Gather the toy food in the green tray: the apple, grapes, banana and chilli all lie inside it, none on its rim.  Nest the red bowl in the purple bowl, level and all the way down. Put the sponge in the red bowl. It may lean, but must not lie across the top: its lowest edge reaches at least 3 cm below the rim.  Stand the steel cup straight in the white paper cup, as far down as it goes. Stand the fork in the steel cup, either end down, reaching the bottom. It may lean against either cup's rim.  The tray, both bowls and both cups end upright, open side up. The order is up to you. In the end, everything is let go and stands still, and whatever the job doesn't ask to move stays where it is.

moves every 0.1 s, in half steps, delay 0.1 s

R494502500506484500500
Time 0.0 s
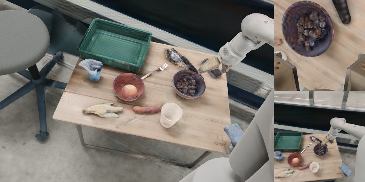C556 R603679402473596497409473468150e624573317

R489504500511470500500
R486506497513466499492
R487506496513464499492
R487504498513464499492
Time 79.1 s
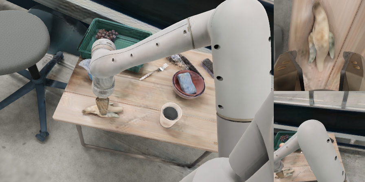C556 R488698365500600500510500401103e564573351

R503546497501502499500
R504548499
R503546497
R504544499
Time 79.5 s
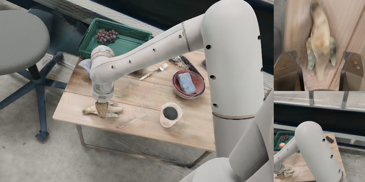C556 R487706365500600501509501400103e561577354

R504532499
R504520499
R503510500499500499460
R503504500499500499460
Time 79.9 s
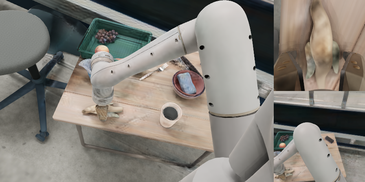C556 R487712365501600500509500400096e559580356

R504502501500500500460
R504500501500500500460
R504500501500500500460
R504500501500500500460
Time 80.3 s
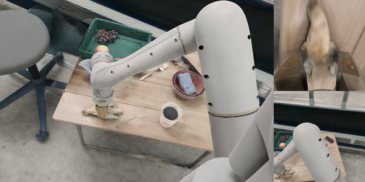C556 R487712365501600500509500400063e559580357

R504500501500500500460
R503480500
R503460500
R499442501
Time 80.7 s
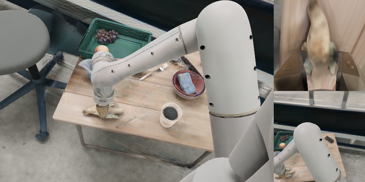C556 R488710365501600500509500400063e560579356

R496436501
R494458503
R496484504
hold
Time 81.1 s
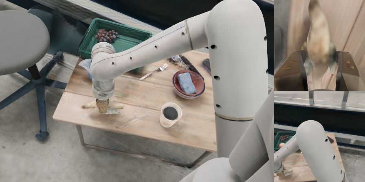C556 R488701365501600500509500400063e563574352

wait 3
R500470503
R500442506503496500490
R500428523506496500490
R503432531504496501490
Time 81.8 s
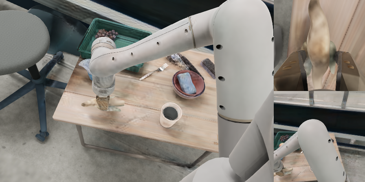C556 R488694366501600501511501401063e565571350

R507442544504496501490
R514450554504496501490
R516464562504496501490
R516472568506496500490
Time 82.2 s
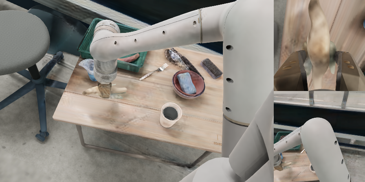C556 R490683375500600503515503401063e568567346

R518482569506496500490
R516490571504496501490
R519498571503496500490
R519502571504496499490
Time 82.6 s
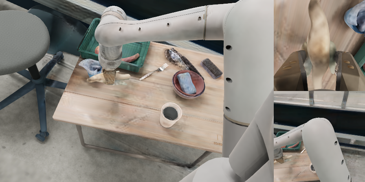C556 R493679389499600507519507402063e570568347

R519504571504496499490
R516504571504494499490
R515504569506494500490
R515504569504494501490
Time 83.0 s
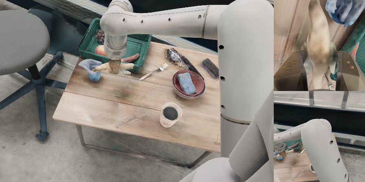C556 R496679403500599510524510403063e569571350

R516504571503494500490
R518504569504496499490
R515506569504496499490
R515504569504494499490
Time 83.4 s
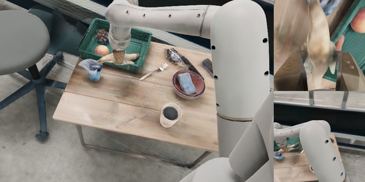C556 R500679417499599513528513405063e569575353

R515506569504494499490
R515504569506494500490
R515504569504494499490
R516504571504496499490
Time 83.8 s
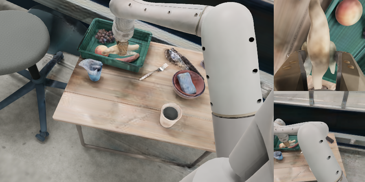C556 R503679432498599517533516407063e566580357

R512506569503496500490
R513506568503494500490
R513510568504494499490
R513514568504496499490
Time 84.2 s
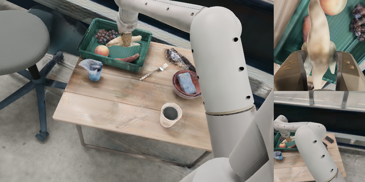C556 R506679446498598519537519409063e563586361

R512520567503496500490
R513526565503496500490
R512538561504496499490
R511546557503494497490
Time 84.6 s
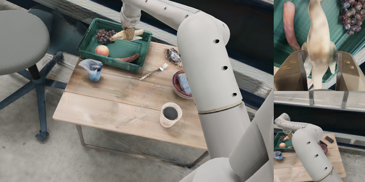C556 R509683460497597522540522411063e559596366

R508556545501494499490
R507566538501496499490
R504574524503498500490
R500576514503498500490
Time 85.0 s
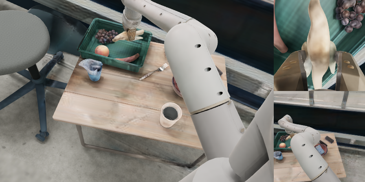C556 R511693469497597524543523413063e554607370

R501572504
R503566500
R501540499
R501520499
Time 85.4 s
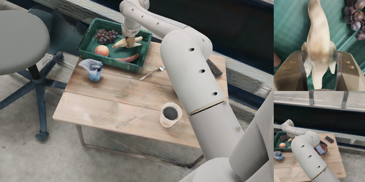C556 R511706470497597525544524414063e553614371

R500512500
R500510500500500500522
R500504500500500500522
R499502501500500500519
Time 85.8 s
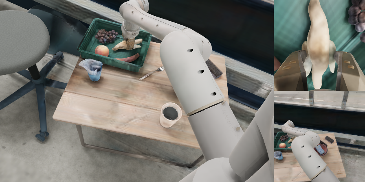C556 R512708470497597525544524414073e553615372

hold
hold
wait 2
R499482496
R500464494
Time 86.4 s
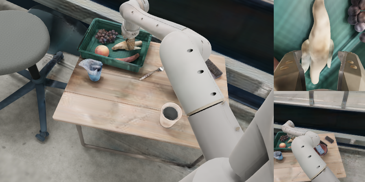C556 R512708470497597525544524413084e553615372

R500446497
R501442496
R500462497
R500482500
